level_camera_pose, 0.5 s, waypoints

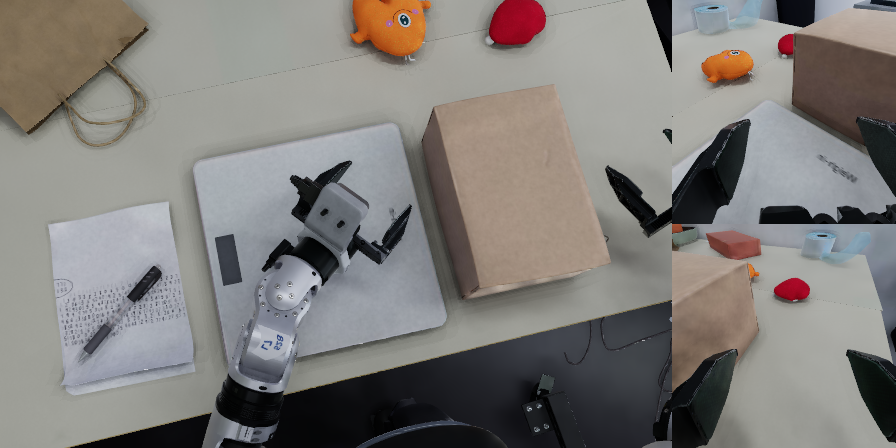R 350 736 264, -52 27 81, 84 2 53, 81. L 44 738 223, 58 28 76, 80 -2 -61, 81. Camera 822, 0 97 24, 100 0 0
R588684316448527581584502553081 L511685306558528576580498439081

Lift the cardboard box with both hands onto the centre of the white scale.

R587684316448527581584502554082 L514684305561527575578498437082
